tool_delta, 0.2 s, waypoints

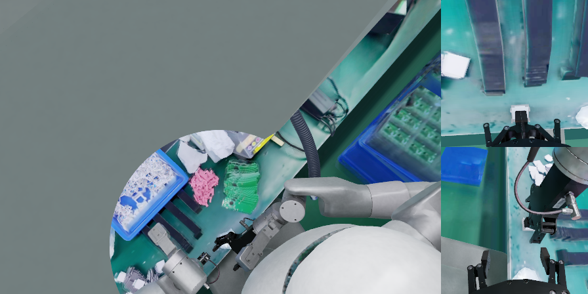R 19 974 -56, -62 59 -52, -73 -20 65, 71. L -65 1017 -86, 4 100 -3, 67 0 74, 0. Camera 1032, 0 97 26, 100 0 0

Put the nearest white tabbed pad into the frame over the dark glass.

R500500500500500500500 L500500503500500500500
